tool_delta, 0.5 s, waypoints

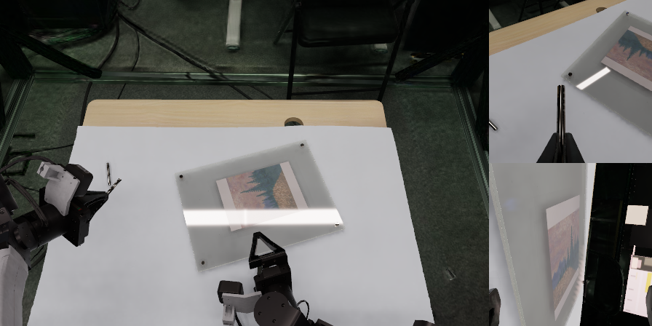R 27 779 245, -27 34 90, -10 -94 32, 98. L -271 681 324, 52 53 67, 81 -5 -58, 5. Camera 849, 0 86 50, 100 1 0

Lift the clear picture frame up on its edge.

R500501499499500499500 L502494498503499502496
